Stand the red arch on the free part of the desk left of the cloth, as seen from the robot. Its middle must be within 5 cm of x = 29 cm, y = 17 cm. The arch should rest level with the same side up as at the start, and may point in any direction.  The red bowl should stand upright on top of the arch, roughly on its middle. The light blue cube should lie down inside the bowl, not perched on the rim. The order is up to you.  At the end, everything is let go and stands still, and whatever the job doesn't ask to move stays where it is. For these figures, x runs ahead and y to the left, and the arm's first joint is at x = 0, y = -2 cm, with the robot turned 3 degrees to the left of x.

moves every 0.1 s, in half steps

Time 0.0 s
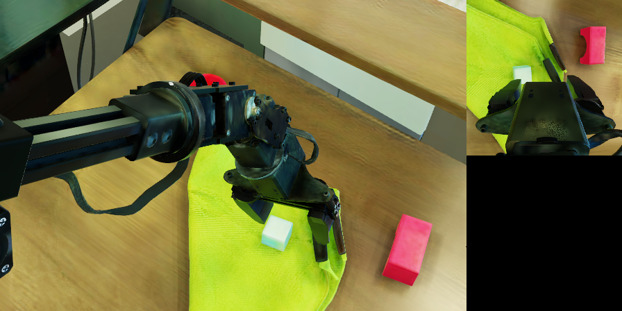C553 R515625323536593506414530542051

R518500498498500504500
R538500496499502508500
R564500493498504516500
R585504485496506523500
R599510481497508527500
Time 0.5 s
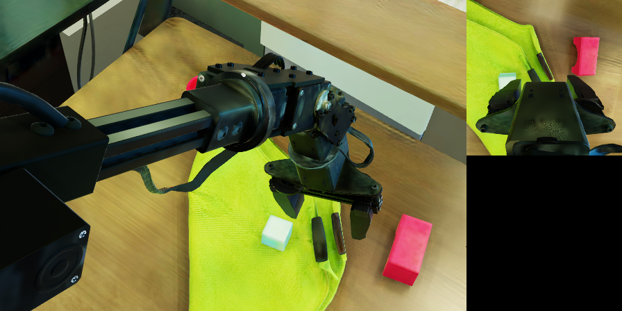C553 R524625323523597505409519538051

R600514479495506531500
R588518480495506529500
R576522480497508525500
R552526482498506518500
R535526486497504512500
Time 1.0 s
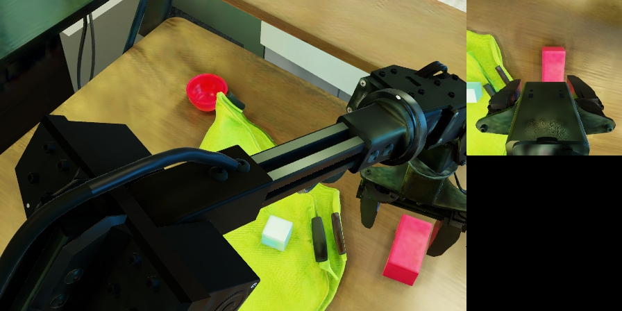C553 R539628322501600500408501539051

R519516490499504506500
R513506493
R509500493
R509498493
R509496493
R509498493
R508498495
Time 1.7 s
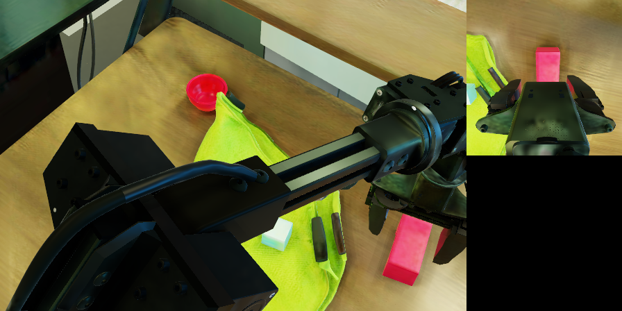C553 R541629321500600500408500540051

R504500498
hold
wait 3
R502512502
R506526501502500498500
R502536500
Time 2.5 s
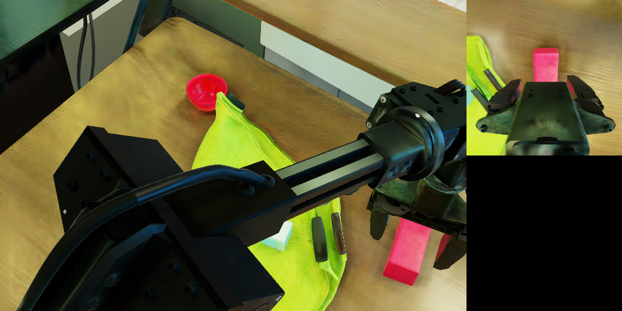C553 R542632321500600500408500540051

R498540496498500502500
R496530496498500502492
R496524498498500502492
R498512500500500500471
R498508500500500500475
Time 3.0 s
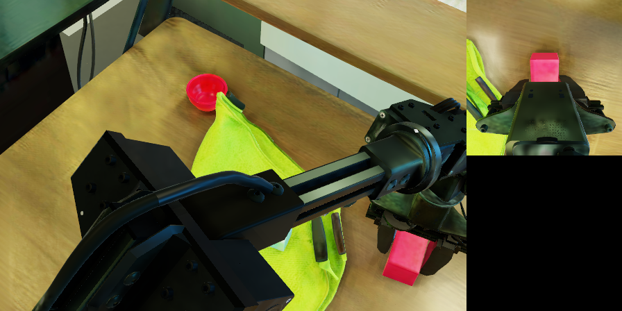C553 R542636321499600500408499540031

R500504498500500500486
R500504500500500500491
R500502500502500498491
R498504500500500500491
R498504500
R498504498
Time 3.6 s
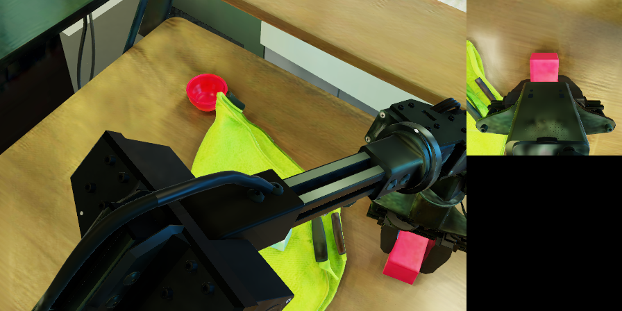C553 R542636321500600500408500540029

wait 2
R502478500502500498490
R504452502
R479442508
R454440517500498500490
R421442531502494498490
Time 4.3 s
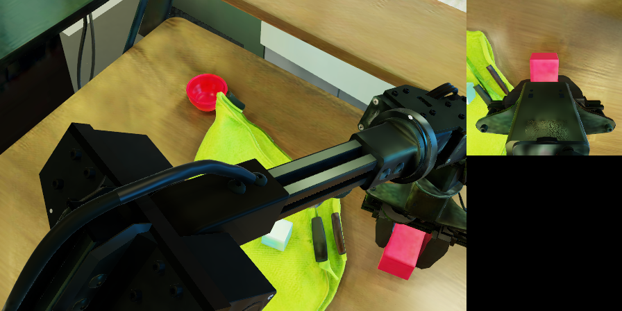C553 R538630320498600499409499541029

R396450542504492496490
R373460548504488498490
R369464549504486496490
R366474547504484496490
R364480545504484498490
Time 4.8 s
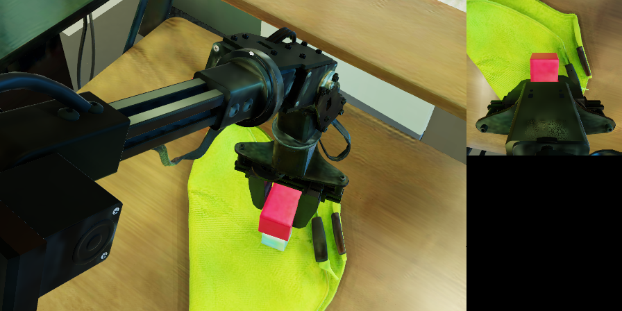C553 R509625327498600498406499535029

R362486545502484498490
R362490545504482498490
R362500543504480498490
R361506539504482498490
R375516534502484500490
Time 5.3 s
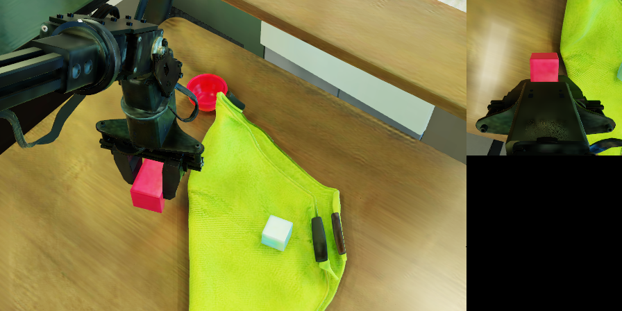C553 R479627335499600499403500526029

R386526529500484500490
R412532522500486500490
R429536516500486500490
R458536507498492500490
R478532504
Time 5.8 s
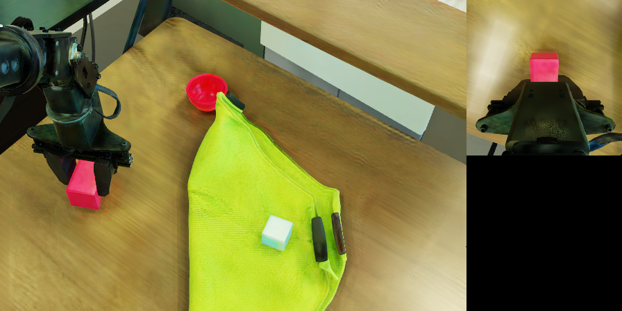C553 R464634340500600500402500518029

R490520503
R492512501
R492502503502500500514
R492498503502500500510
R492498503500498500507
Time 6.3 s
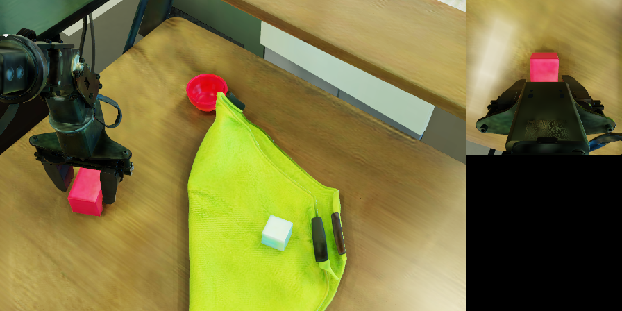C553 R464637339500600499402500518039

R492498503
R492498503
R492498503
R496496504
hold
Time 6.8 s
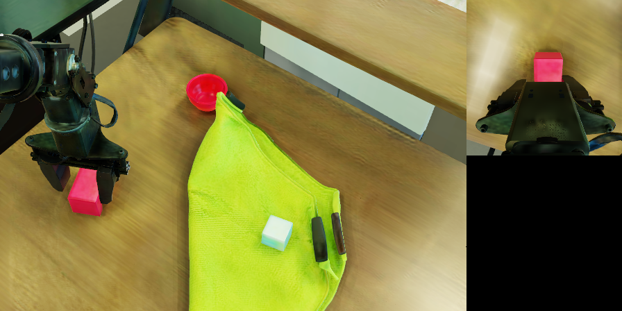C553 R463637340500600499401500517039

hold
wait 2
R500476504502502500512
R501450506504502500512
R515450527504490500507
R532458551508480501500
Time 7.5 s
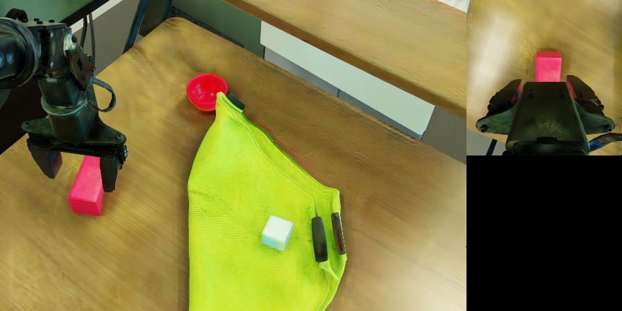C553 R463633340499600498401500516050

R549474581514464502500
R561486600517452504500
R567500599519446504500
R565510593521440504500
R556516574519442504500
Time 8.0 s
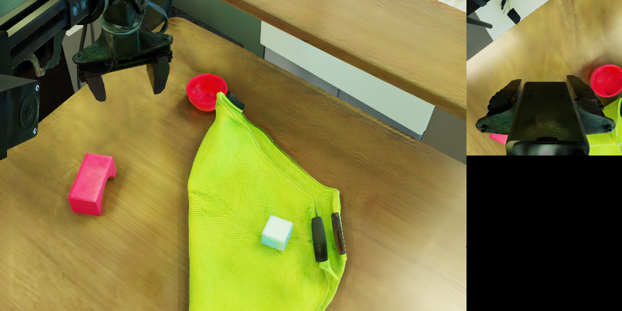C553 R473627367491598516408498461050

R549518563517448504500
R539522540512464503500
R531524525508478501500
R521516508502490502500
R516504502
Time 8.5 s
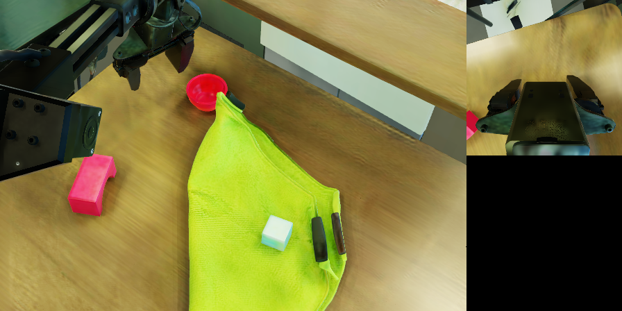C553 R478632375484597521420500439050

R514500498
R512496499
R512498497
R512498497
R510498499
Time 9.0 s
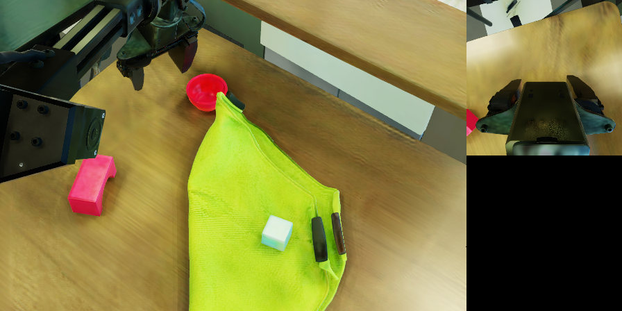C553 R479631375484596521420500440050

R506498499
hold
hold
hold
R511516509
R522530520500500498500
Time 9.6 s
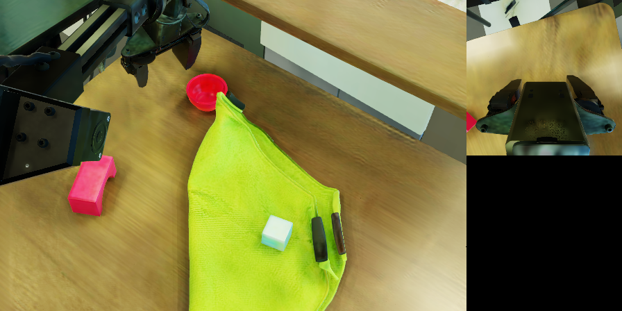C553 R480632377484596522421500439050

R532538519
R538534514
R536520502
R535510490502502500500
R532504476
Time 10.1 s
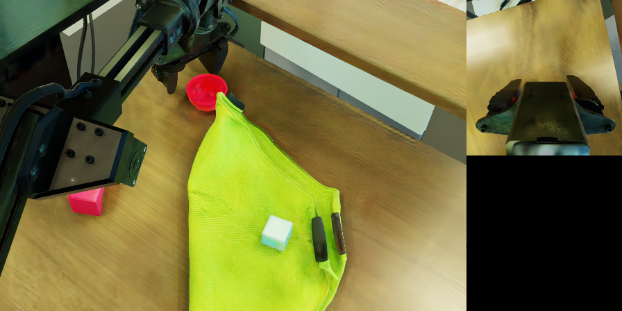C553 R487638378483596520421499439050

R529500471
R525496471
R524490477
R514494484
R511496491
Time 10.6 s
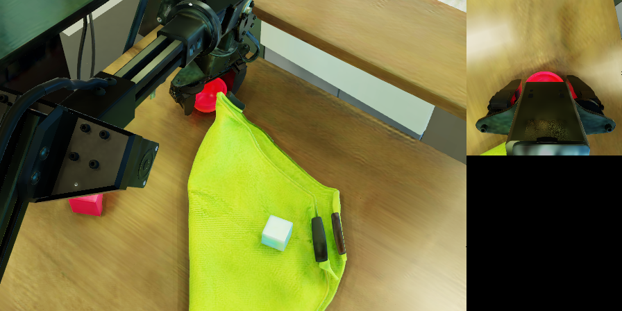C553 R492639372483597519421498439050

R506496497502502498487
R502496500502500498487
R500496500502500498492
R500498500502500500492
R502498500502500500493
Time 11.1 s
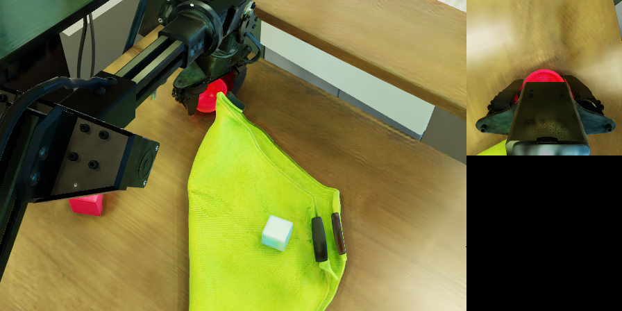C553 R492638371483597520421499439045

R502496500
hold
hold
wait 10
R483496510
R468492522496498500490
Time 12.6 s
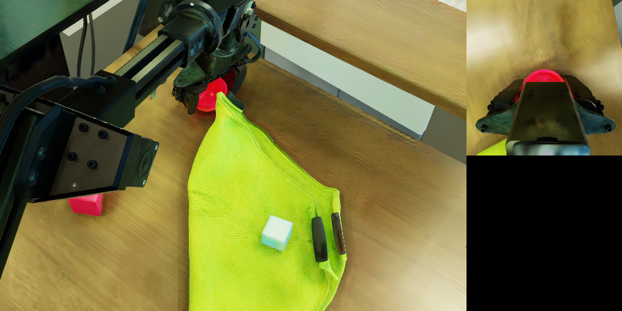C553 R492638372483596521420499440045

R453476511498500498490
R441466494500504498490
R423462462500508498490
R419452442502514498490
R421454420500518498490
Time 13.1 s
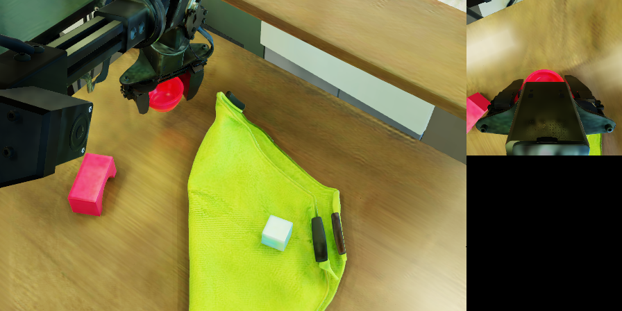C553 R479631364485596522414498449045

R424462412502520498490
R432474415502522498490
R441482422500522498490
R453496439500518498490
R460506450500514496490
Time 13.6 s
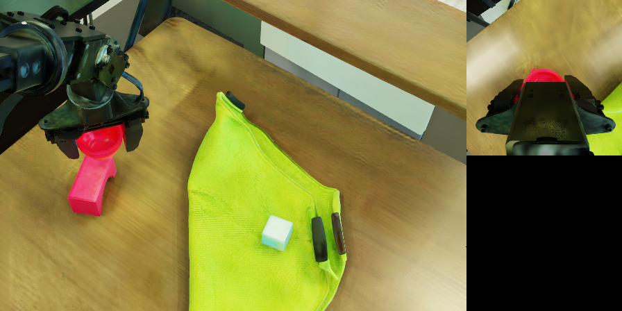C553 R467627345491596525405498470045

R472518467498508498490
R480524480496502498490
R487516493
R491510495
R494504499
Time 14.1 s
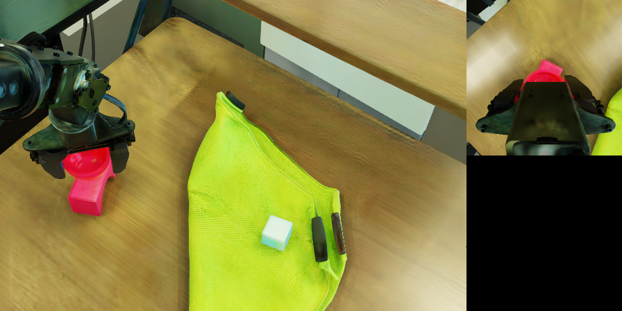C553 R464630341492597525403499474045

R494504499
R494506499
R494504499
R496502500
hold
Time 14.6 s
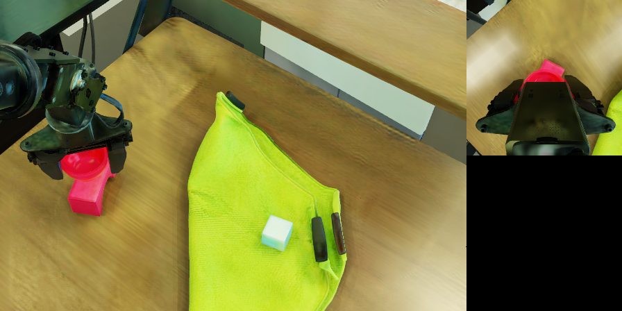C553 R464630341493597524404499473045

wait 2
R498504500
R498510500
R498510502
R500512498
R500508498500500502514
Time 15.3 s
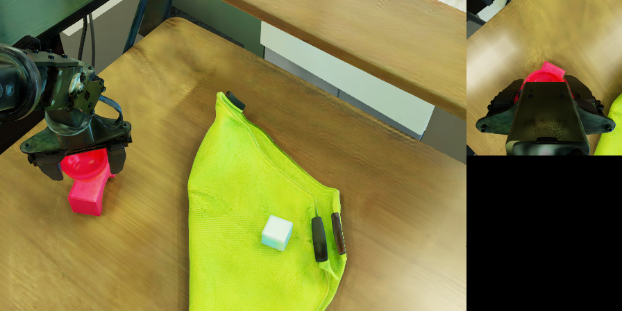C553 R463631342493597525404500473046

R500504498500500502506
R500504498500500502505
hold
hold
hold
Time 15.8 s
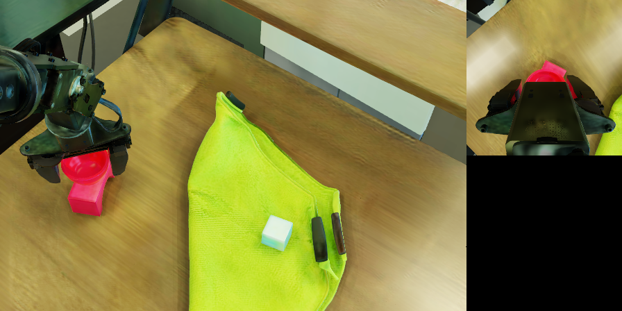C553 R463631341493597525404500473050

hold
hold
hold
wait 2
R506474503502502500500
R513448507
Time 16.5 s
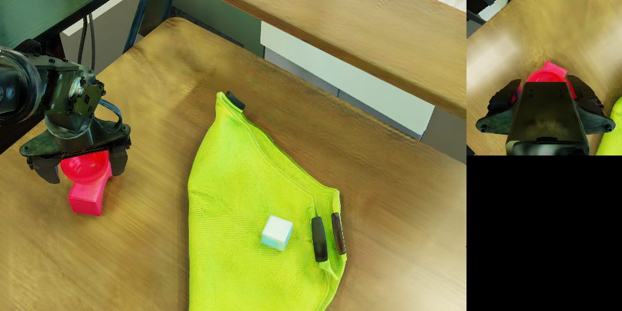C553 R463631341492597524404499472050

R511442507
R509442507506504497500
R524452501504508498500
R537462492500508498500
R566470483496518498494
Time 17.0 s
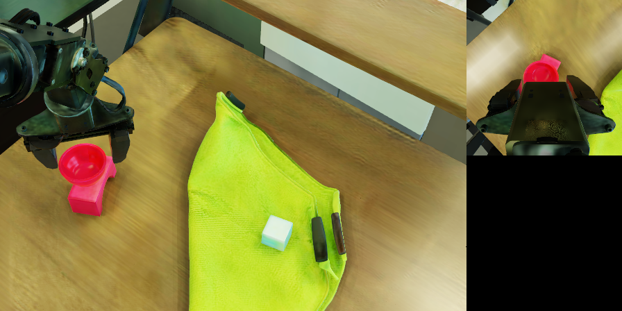C553 R466622339491597522403497476049

R590474476494526497494
R613486469490534497500
R627498464486540500500
R630508460484544500500
R628516456482546500500
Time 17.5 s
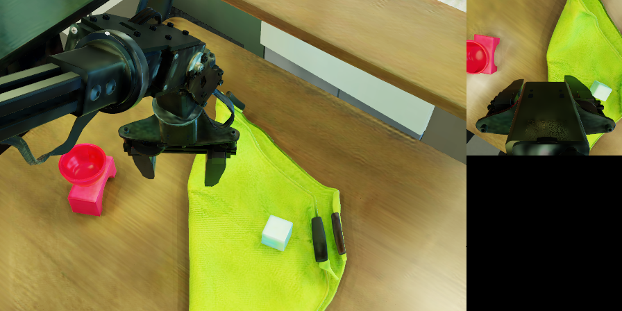C553 R488620333497599516400497500045

R612524459482544500500
R601526465482544498500
R577532471484536500500
R560536479488530499500
R539534486492522499500
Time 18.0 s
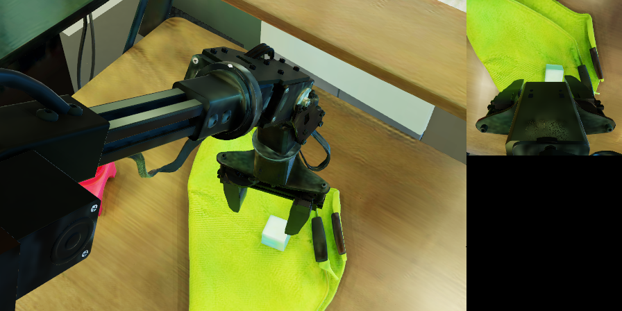C553 R509629327499600503406498534045

R525528493496514498500
R516512498498508496500
R512500499
R510496501
R510494501
